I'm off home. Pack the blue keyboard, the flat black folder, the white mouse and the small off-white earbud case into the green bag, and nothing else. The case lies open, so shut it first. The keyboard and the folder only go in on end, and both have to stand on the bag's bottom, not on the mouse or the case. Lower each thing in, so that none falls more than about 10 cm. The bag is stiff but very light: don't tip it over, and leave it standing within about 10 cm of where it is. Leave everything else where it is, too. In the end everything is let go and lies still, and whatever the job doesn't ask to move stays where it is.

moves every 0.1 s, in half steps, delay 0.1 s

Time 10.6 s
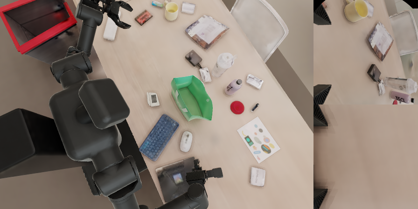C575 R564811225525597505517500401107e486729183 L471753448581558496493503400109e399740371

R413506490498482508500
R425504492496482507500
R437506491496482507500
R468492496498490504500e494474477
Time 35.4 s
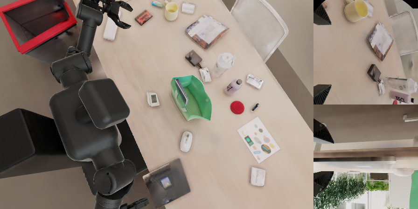C575 R492803189593516533515401505055e447711169 L471753448581558496493503400109e399740371

R543506514508500477500
R558506520507500479500e491552538
R559504518504502484500e489534528
R551500507502504492500
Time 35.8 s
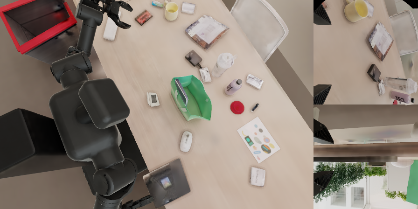C575 R500804193594503534502400501055e446718174 L471753448581558496493503400109e399740371

R528498503502502496460
R511498501501500498460
R501500498500500500460
R499500497500500500472
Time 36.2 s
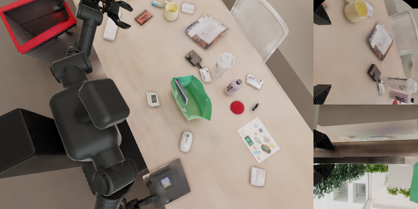C575 R505804194594500533500400500015e446720175 L471753448581558496493503400109e399740371

R499500497500500500485
R501498498500500500491
R501498498500500500491
R500498500500500500491
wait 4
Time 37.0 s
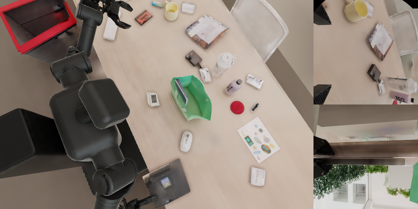C575 R505804194594500534500400500010e446719174 L471753448581558496493503400109e399740371

R499476497
R497452496
R508416511501502498491
R523392526504502497491e469404461
R540380544509502496491e468408471
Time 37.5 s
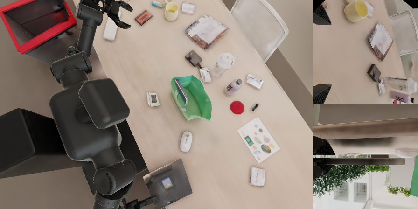C575 R507792196594499533500400500010e445709169 L471753448581558496493503400109e399740371

R552378546510506494491
R568390564514506491491
R577400573515506492491
R583406578518504492491
